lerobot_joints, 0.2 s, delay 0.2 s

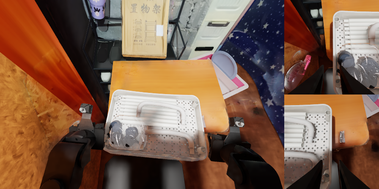R joints 39 3 -2 -135 -3 -6 56, 310 -233 195, 64 -7 -76, -9 -100 1, 29. L joints -30 -4 -6 132 -1 2 -62, 348 179 196, 64 -5 -77, -9 -100 -1, 29. Torso joints 20. Base. Camera 216 24 649, 50 -1 -86, 0 -100 1
{"right_j1.pos": 38.7, "right_j2.pos": 3.5, "right_j3.pos": -2.0, "right_j4.pos": -134.6, "right_j5.pos": -2.5, "right_j6.pos": -5.8, "right_j7.pos": 55.9, "right_grip.pos": 29, "left_j1.pos": -30.0, "left_j2.pos": -3.9, "left_j3.pos": -6.0, "left_j4.pos": 132.0, "left_j5.pos": -0.6, "left_j6.pos": 1.9, "left_j7.pos": -61.8, "left_grip.pos": 29, "t1.pos": 20.0, "forward.pos": 0.0, "left.pos": 0.0, "turn_left.pos": 0.0}

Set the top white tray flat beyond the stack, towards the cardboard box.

{"right_j1.pos": 38.7, "right_j2.pos": 3.5, "right_j3.pos": -2.0, "right_j4.pos": -134.6, "right_j5.pos": -2.5, "right_j6.pos": -5.8, "right_j7.pos": 55.9, "right_grip.pos": 29, "left_j1.pos": -30.0, "left_j2.pos": -3.9, "left_j3.pos": -6.0, "left_j4.pos": 132.0, "left_j5.pos": -0.6, "left_j6.pos": 1.9, "left_j7.pos": -61.8, "left_grip.pos": 30, "t1.pos": 20.0, "forward.pos": 19.4, "left.pos": 0.9, "turn_left.pos": -0.1}
